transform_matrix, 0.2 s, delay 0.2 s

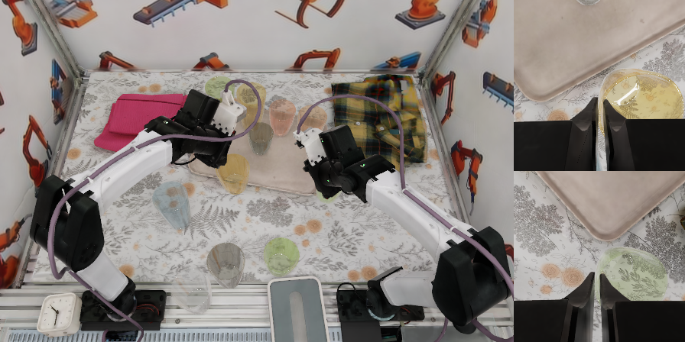R 271 -170 118, 47 28 -84, 60 -80 7, 4. L 332 72 145, 41 -44 -80, -64 -76 9, 5. Camera -166 -4 960, 49 -1 -87, 0 -100 1
right matrix: 0.644 0.602 0.471 0.271 0.536 -0.795 0.283 -0.170 0.545 0.070 -0.835 0.118; gripper: 0.004
left matrix: 0.649 -0.639 0.413 0.332 -0.474 -0.764 -0.438 0.072 0.595 0.088 -0.799 0.145; gripper: 0.005

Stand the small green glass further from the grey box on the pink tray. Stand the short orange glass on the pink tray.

right matrix: 0.628 0.590 0.508 0.337 0.522 -0.803 0.287 -0.132 0.577 0.085 -0.812 0.122; gripper: 0.000
left matrix: 0.691 -0.589 0.419 0.401 -0.436 -0.802 -0.408 0.090 0.577 0.099 -0.811 0.133; gripper: 0.000
